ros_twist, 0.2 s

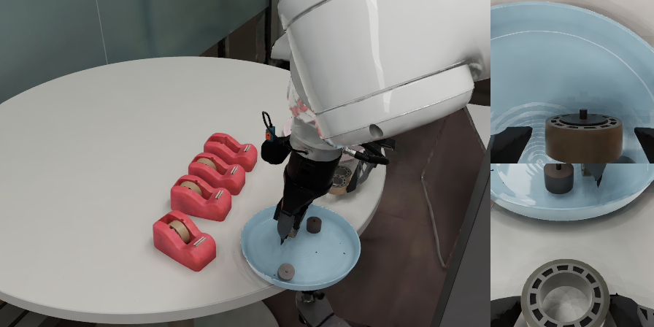R 266 -18 27, 14 75 -65, 98 -20 -1, 41. L 313 114 25, 17 -3 -98, -14 -99 0, 55. Camera 192 712 562, 26 -78 -57, -95 -32 0

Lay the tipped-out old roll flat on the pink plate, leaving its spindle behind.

right_twist: {linear: {x: -0.003, y: 0.000, z: 0.139}, angular: {x: 0.01, y: 0.04, z: -0.04}}
right_gripper: {position: 0.000}
left_twist: {linear: {x: 0.000, y: 0.000, z: 0.000}, angular: {x: 0.00, y: 0.00, z: 0.00}}
left_gripper: {position: 0.056}
